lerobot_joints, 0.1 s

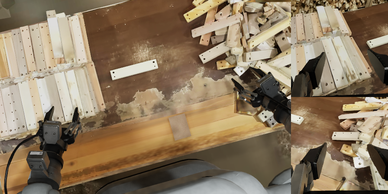R joints -118 57 48 112 25 -6 -18, 297 -331 152, 74 24 -62, 33 -95 3, 63. L joints 107 -68 -29 -122 -15 20 6, 330 184 173, 75 -27 -60, -30 -95 5, 63. Camera 136 4 1257, 15 -4 -99, -26 -96 0
{"right_j1.pos": -117.7, "right_j2.pos": 56.5, "right_j3.pos": 47.5, "right_j4.pos": 112.1, "right_j5.pos": 24.8, "right_j6.pos": -6.1, "right_j7.pos": -17.8, "right_grip.pos": 62, "left_j1.pos": 106.9, "left_j2.pos": -67.6, "left_j3.pos": -28.8, "left_j4.pos": -122.5, "left_j5.pos": -14.9, "left_j6.pos": 19.8, "left_j7.pos": 6.2, "left_grip.pos": 62}

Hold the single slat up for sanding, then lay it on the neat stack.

{"right_j1.pos": -113.9, "right_j2.pos": 51.5, "right_j3.pos": 44.2, "right_j4.pos": 113.3, "right_j5.pos": 22.3, "right_j6.pos": -10.7, "right_j7.pos": -19.1, "right_grip.pos": 60, "left_j1.pos": 98.5, "left_j2.pos": -62.9, "left_j3.pos": -28.3, "left_j4.pos": -121.5, "left_j5.pos": -18.5, "left_j6.pos": 27.6, "left_j7.pos": 12.7, "left_grip.pos": 60}
